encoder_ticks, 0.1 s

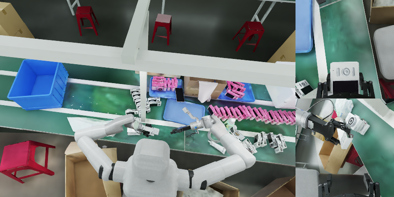R joints 94 65 -116 -93 92 40 59, 346 -149 208, -17 87 -46, 57 -29 -77, 69. L joints -70 51 78 -122 -22 48 -47, 351 27 158, 20 -49 -85, -94 17 -31, 59. Camera -126 20 1350, 55 4 -84, 9 -100 2
3122,2785,728,990,3092,2509,2722,69,1250,2628,2932,656,1802,2595,1515,59

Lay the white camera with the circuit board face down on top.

3108,2801,769,986,3069,2523,2726,70,1237,2712,2919,717,1758,2570,1438,19
